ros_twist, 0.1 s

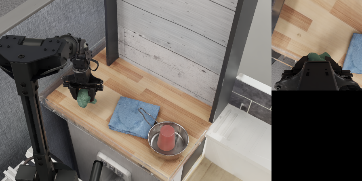R 237 144 54, -1 0 -100, 52 -86 0, 31. Camera -163 -340 771, 51 41 -75, 62 -78 0

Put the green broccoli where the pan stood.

twist: {linear: {x: 0.000, y: 0.000, z: 0.000}, angular: {x: 0.00, y: 0.00, z: 0.00}}
gripper: {position: 0.000}
